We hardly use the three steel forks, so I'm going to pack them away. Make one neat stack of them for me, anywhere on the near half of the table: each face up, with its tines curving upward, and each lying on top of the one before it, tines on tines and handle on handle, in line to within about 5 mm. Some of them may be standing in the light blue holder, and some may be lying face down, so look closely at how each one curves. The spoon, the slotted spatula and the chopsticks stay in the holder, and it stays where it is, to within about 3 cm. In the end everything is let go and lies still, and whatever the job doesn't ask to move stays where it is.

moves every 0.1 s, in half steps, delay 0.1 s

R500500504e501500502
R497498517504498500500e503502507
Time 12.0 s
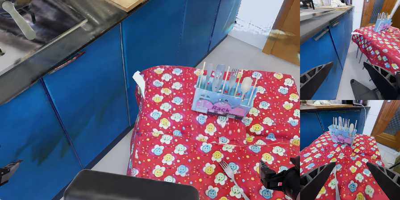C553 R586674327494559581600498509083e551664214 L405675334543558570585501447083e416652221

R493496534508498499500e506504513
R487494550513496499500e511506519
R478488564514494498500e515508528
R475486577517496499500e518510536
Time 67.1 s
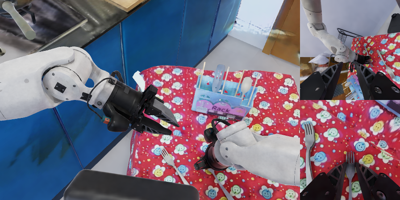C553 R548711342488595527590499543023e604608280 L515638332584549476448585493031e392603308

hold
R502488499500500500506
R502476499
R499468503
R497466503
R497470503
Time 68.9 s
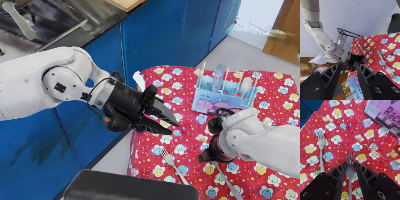C553 R549698342488596527590499543023e606601277 L515638332584549476448585493031e392603308

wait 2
R497500499e502502499
R489504494496500506500e500504500
R475510483491500515500e500506500
R465514476487502519500e500510500
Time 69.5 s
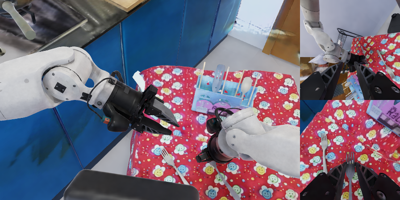C553 R546698341484595525590503543023e606602277 L515638332584549476448585493031e392603308

R455514472483502525500e498514501
R444510468479502531500e498518501
R437506462477502537500e498520501
R428498462475504542500e498522501
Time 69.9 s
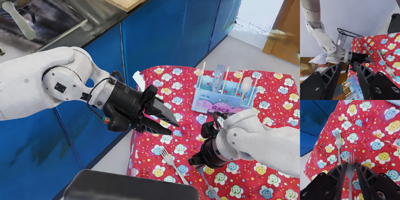C553 R535699335465593513587527541023e606605277 L515638332584549476448585493031e392603308

R425488463472506545500e496524502
R423474469474506549500e496526500
R425462474473508552500e497528499
R429450479474508555500e497528497
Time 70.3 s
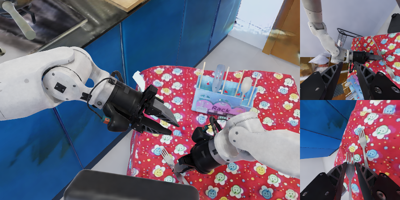C553 R519694327435576498572563529023e606609277 L515638332584549476448585493031e392603308

R436438489475510557500e497530497
R447428499476512559500e496530495
R458420510476514559500e496530495
R474416520478516558500e495530493
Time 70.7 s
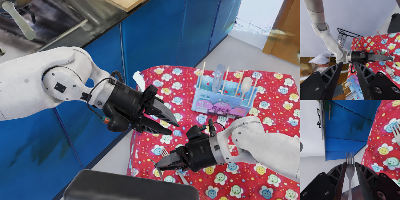C553 R505679326409541493540591511023e605615276 L515638332584549476448585493031e392603308

R488414527482516558500e495528493
R504416533483518556500e495528493
R519422538484518553500e496526491
R530428539488518551500e494526492
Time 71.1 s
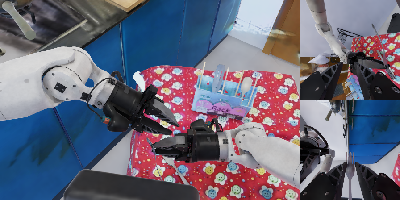C553 R503660331400499502499600496023e604620275 L515638332584549476448585493031e392603308

R539436539490518546500e494524492
R545446537490518542500e496520491
R546454534492516536500e497518493
R543466529494514531500e497516493
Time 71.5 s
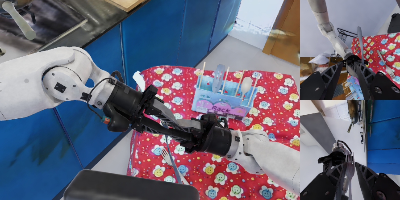C553 R511646339407467515465593492023e603624274 L515638332584549476448585493031e392603308

R538474522495512524500e498512495
R531484515497508517500e498508495
R519492509498506510500e498506496
R509500505e499504498
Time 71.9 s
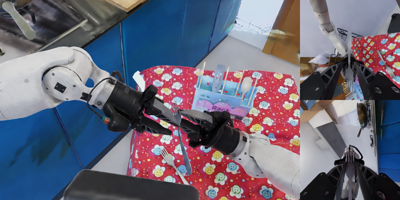C553 R518640343415453522450587493023e602626273 L515638332584549476448585493031e392603308

R504502500
hold
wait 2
L508504494e501502502
L526512484502496499500e508506508
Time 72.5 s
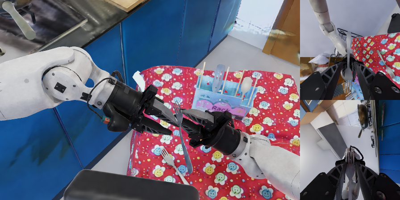C553 R518640343415452523449586493023e602627272 L515638332584549476448585493031e392604308

L530514480e509508509
L517510484e504506505
L503504497
hold
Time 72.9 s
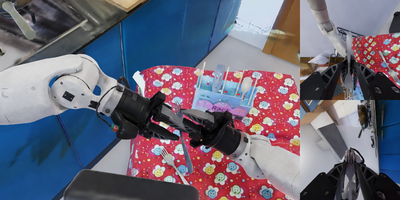C553 R519641343415452524449586493023e603627272 L520640329584549477448585493031e393604309

hold
hold
L500500500500500500474
L500500500500500500474
L500500500500500500485
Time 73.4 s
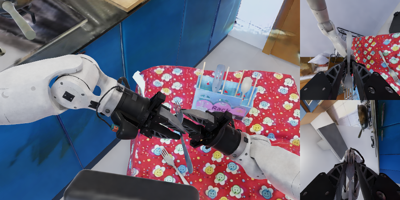C553 R519641343415452524449586493023e603627272 L520640329584549477448585493014e393604309

hold
hold
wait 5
R498500501500500500514
R498500501500500500510
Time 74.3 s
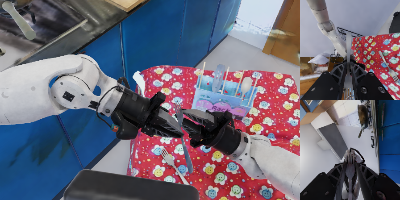C553 R519640343415452524449586493025e603627272 L520640329584549477448585493008e393605309

R500500500500500500505
hold
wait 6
R530508498495508502500e511498480
R593526487485526505500e532490433
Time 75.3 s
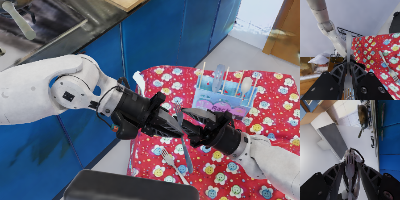C553 R520641343416452525449586493032e603626270 L520640329584549477448585493008e393605309

R642540474477540503500e546474396
R620534471480534500500e536472409
R553514481491516500500e516484458
R508500494
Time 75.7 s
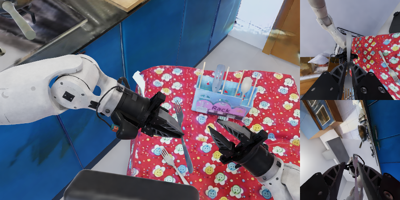C553 R541647340424455547447584494032e610623256 L520640329584549477448585493008e393605309

hold
hold
hold
L504510505499498503500e505500507
L517538514491492510500e522502521
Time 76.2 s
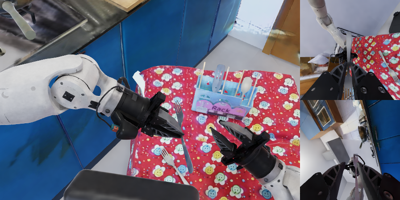C553 R542647339425455548446584494032e610622255 L520640330584549478448585493008e394605310

L530578524481486526500e545502543
L534614527474484540500e570502559
L528642525473480552500e587500564
L516660517473478562500e602496562
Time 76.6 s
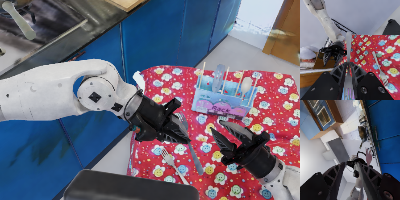C553 R542647339425455548446584494032e610622255 L526658334574563478433570476008e405605318

L498662505476478570500e612494555
L478650501481478572500e613492544
L464626498487480569500e608490531
L461594500492484561500e597488521
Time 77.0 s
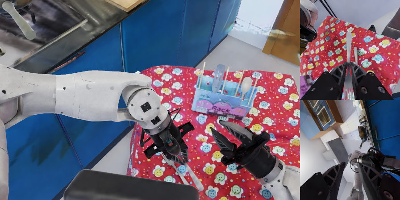C553 R542647339425455548446584494032e610622255 L525689333540588474415526455008e426604329

L466562502496486545500e575490511
L476534504500490529500e544494505
L486512504501496513500e516498502
L495502502
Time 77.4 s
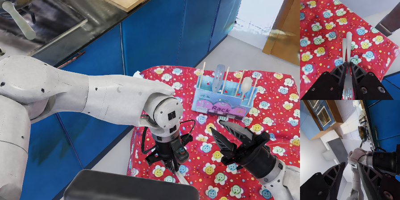C553 R542647339425455548446584494032e610622255 L519700333517595474415501447008e440603331

hold
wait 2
L502506505
L507510510
L509510509
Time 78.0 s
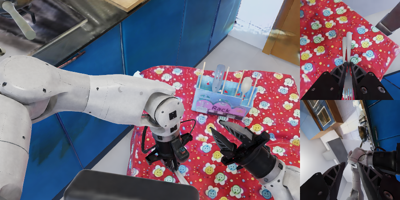C553 R542647339425455548446584494032e610622255 L520701334516595475415500447008e441603331

L506510508
L505510507
L504508505
L503508503
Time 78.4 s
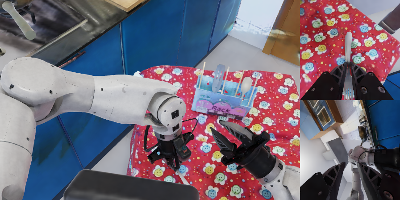C553 R542647339425455548446584494032e610622255 L521702336516595475415500447008e443604331

L503508503
L503508503
L505508502
L505508502
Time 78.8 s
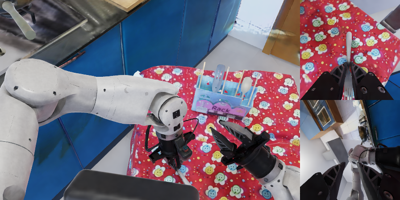C553 R542647339425455548446584494032e610622255 L522704337516595475415500447008e444605331

L503508503
L501506502
L499508498
L501510497
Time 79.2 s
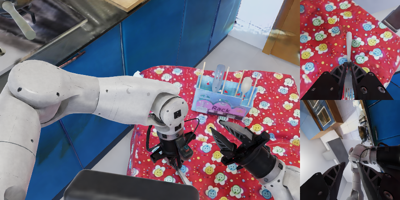C553 R542647339425455548446584494032e610622255 L522705337516595475415500447008e445606331

L503510497
L503508497
L501508497
L501510497
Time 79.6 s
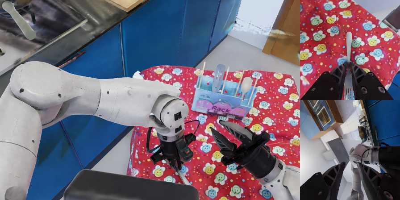C553 R542647339425455548446584494032e610622255 L523706337516595474415500447008e446607331

L502508499
L502504499
hold
hold
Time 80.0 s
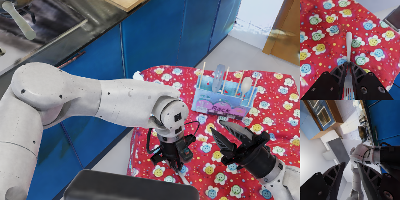C553 R542647339425455548446584494032e610622255 L523707336516595474415500447008e446607331

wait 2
L500502500501500502525
L500502500501500502525
L500500500500500500517
hold
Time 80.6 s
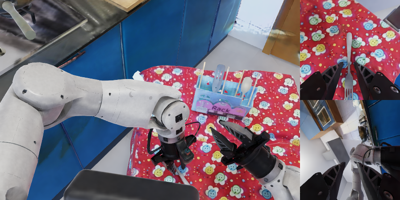C553 R542647339425455548446584494032e610622255 L523707336516595475415500447030e446607331

hold
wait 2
L499488498
L500476500
L503468501
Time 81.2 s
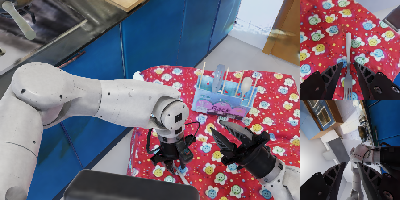C553 R542647339425455548446584494032e610622255 L522706336515596475415500447031e446606331

L502466499
L502468499
L502480499
L502480499
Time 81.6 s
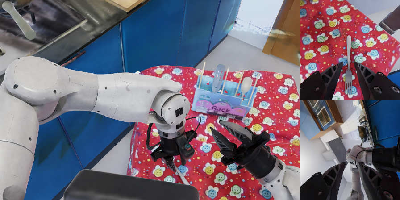C553 R542647339425455548446584494032e610622255 L523701336515596475415500447031e444603331

L499474498
L503466501
L502466499
L502468499
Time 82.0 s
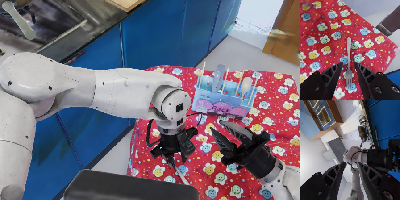C553 R542647339425455548446584494032e610622255 L522696336515596475415500447031e443601331

L502470499
L502482499
L502492499
hold
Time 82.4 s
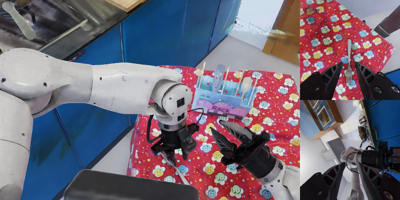C553 R542647339425455548446584494032e610622255 L523691336515596475415500447031e443598331

hold
hold
hold
hold
